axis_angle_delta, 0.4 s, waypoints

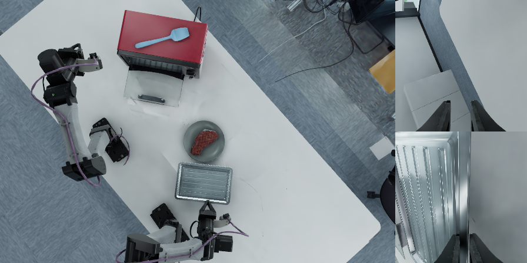R 189 -237 82, 46 53 -71, -48 -52 -71, 7. L 149 510 308, 50 64 -58, -38 -44 -81, 15. Camera 286 -36 1358, 3 6 -100, 81 -58 0

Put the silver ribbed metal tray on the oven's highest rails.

right position: 5.9 14.2 4.9; rotation: 0.09 -0.22 -0.97 4.4; gripper: 0.0
left position: 0.0 0.0 0.0; gripper: 1.5
